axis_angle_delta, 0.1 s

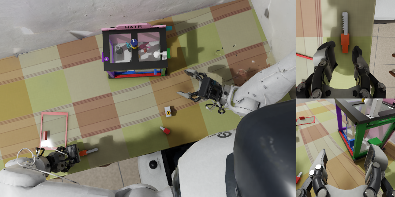R 324 20 165, 54 83 -14, 84 -54 0, 80. L 151 499 51, 2 -55 -84, -100 -3 -1, 32. Camera 209 171 1185, 8 -1 -100, -25 -97 -1

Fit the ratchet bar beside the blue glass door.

right position: 0.0 0.0 0.0; rotation: 0.20 0.11 -0.97 0.1; gripper: 8.0
left position: -0.1 0.0 -1.3; rotation: 0.55 0.71 -0.45 0.3; gripper: 3.3
